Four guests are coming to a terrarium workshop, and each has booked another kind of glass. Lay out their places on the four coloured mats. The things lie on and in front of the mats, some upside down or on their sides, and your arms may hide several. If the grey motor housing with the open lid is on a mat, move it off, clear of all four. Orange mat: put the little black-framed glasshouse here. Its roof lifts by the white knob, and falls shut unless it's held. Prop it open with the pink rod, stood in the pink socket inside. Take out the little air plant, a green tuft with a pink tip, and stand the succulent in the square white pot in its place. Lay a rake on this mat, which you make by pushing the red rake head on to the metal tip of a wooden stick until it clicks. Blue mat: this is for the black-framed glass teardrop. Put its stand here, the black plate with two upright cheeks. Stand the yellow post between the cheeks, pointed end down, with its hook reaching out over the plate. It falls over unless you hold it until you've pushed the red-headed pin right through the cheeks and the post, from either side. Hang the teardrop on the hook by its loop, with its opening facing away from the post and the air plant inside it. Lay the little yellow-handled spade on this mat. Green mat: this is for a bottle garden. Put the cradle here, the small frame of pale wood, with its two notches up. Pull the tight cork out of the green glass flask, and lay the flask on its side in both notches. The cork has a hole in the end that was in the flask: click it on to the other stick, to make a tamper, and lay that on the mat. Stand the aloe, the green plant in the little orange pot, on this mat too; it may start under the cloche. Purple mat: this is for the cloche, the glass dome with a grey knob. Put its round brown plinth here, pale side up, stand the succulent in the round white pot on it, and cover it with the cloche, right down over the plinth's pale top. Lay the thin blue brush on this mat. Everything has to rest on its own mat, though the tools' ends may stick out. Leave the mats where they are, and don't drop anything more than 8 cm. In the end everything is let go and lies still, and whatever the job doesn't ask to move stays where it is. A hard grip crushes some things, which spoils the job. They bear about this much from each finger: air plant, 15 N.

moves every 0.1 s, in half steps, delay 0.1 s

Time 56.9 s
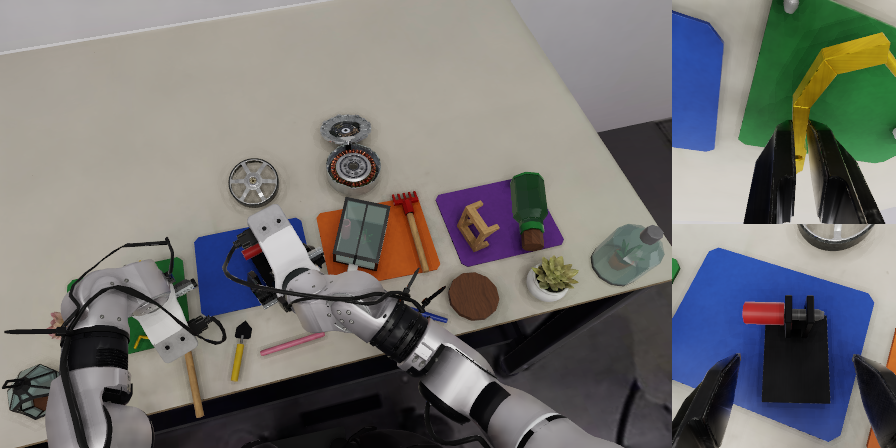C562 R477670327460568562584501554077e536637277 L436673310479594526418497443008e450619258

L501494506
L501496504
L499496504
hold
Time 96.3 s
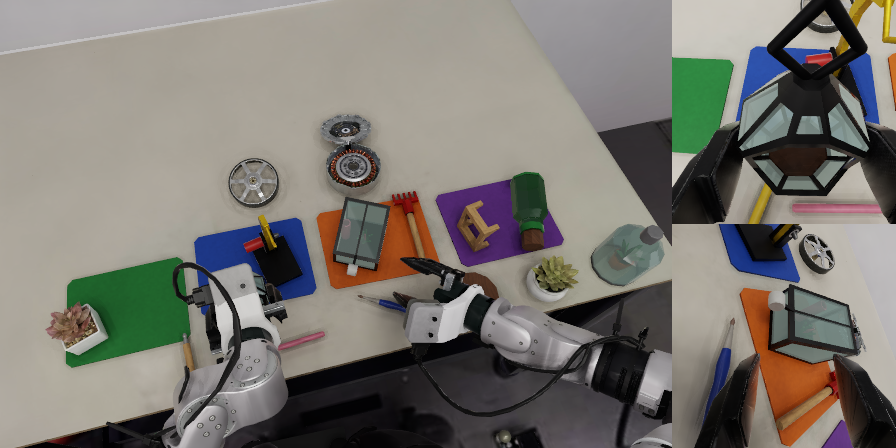C562 R522662317425535555517429568050e592625267 L474655308475560576594498533064e461646241

L552520522507494506490
L539516525509494506490
L528516529509494506490
L526514531509494506490
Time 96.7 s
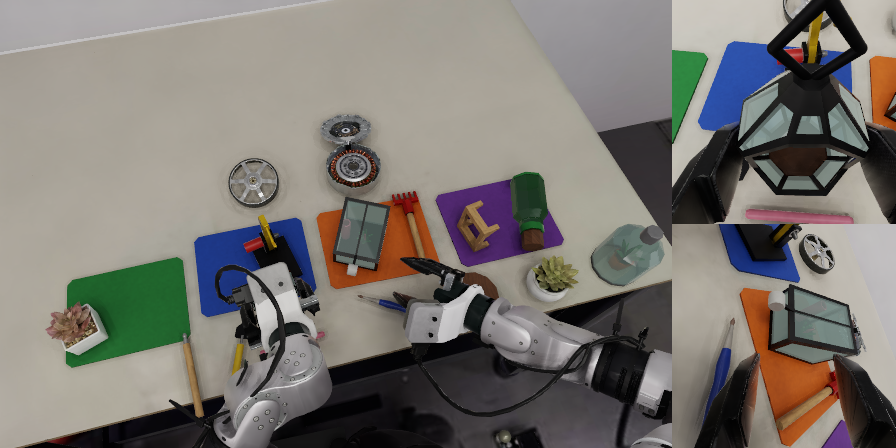C562 R522662317425535555517429568050e592625267 L480659311469556577592498538064e469650243

L522512528509496506490
L521508523507496504490e536510506
L520506521507498504490e534510504
L518504519507498504490
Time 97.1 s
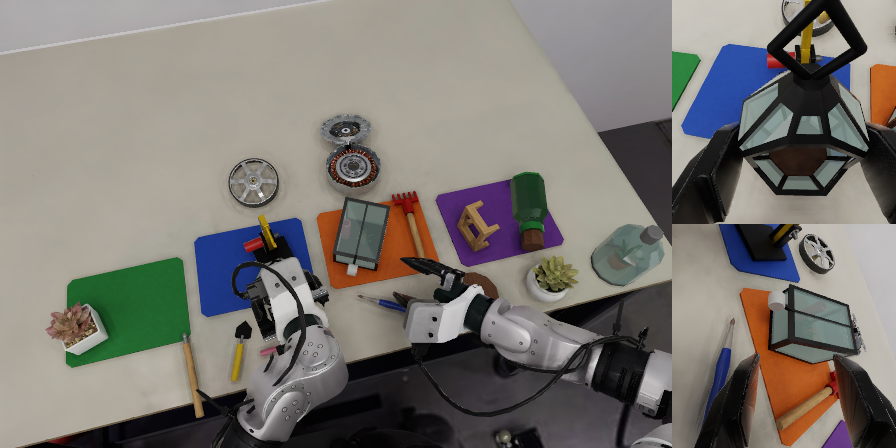C562 R522662317425535555517429568050e592625267 L483661315465553577591497542064e473651244

L513504515507498506490
L521504515505500503490
L522502513
L520500511
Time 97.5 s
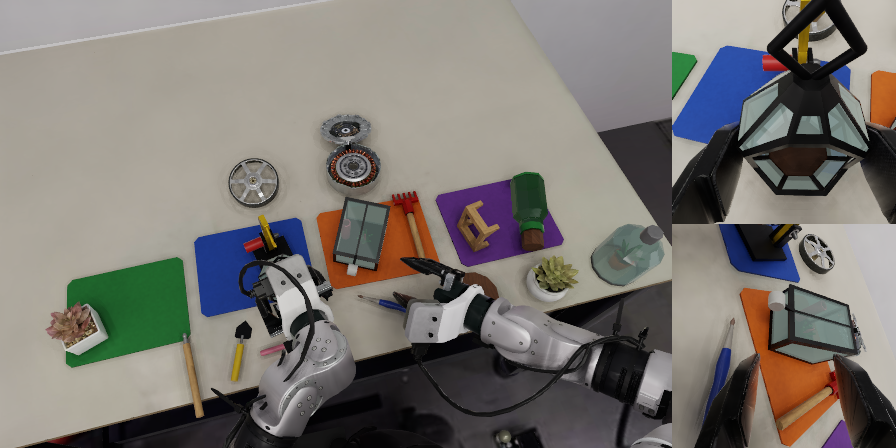C562 R522662317425535555517429568050e592625267 L482663317461551577589499546064e476651244

L519494508504504501490
L519492506504504501490
L519492506504506501490
L519492506504506501490
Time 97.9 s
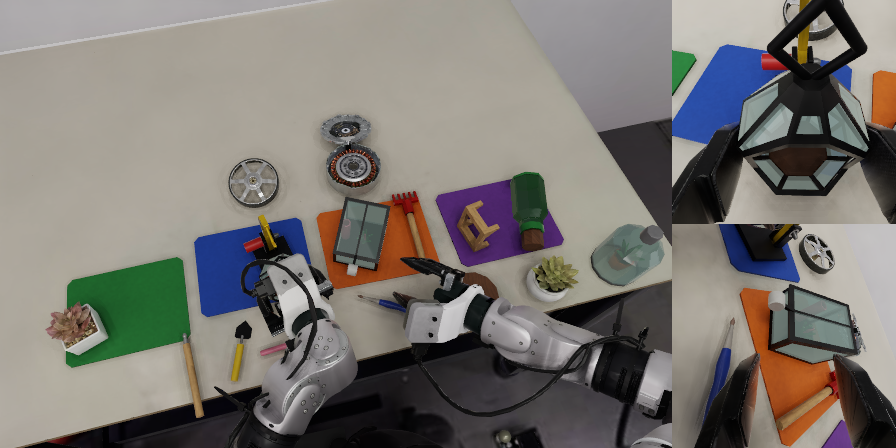C562 R522662317425535555517429568050e592625267 L483663317462550577589498545064e476651245

L513494505
L508496502
L504500501
hold
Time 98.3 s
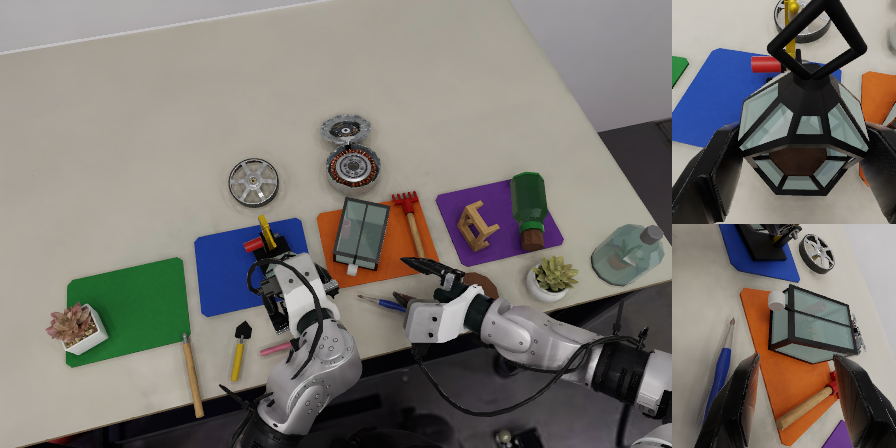C562 R522662317425535555517429568050e592625267 L484663317462549578590499544064e477651245

hold
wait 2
L493496505
L486492509
L482494514
